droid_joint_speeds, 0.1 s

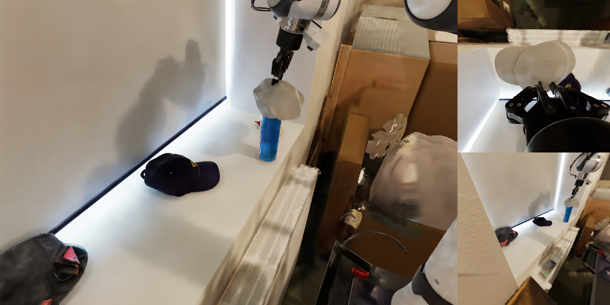R joints -23 17 -21 -97 14 120 -49, 525 -418 319, 19 0 -98, 0 100 0, 26. Camera 235 472 670, 38 -73 -57, -88 -47 0

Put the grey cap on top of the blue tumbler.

[0.01, 0.05, 0.00, -0.13, 0.05, 0.18, -0.05, 1.00]
